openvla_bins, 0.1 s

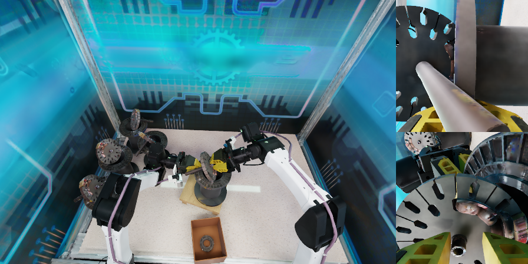R 63 126 726, -88 35 32, 46 75 48, 26. L 2 145 774, 98 15 -12, -2 72 70, 13. Camera 895, 1 -68 -73

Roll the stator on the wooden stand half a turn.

128 128 128 127 128 128 70 128 128 128 128 128 127 0
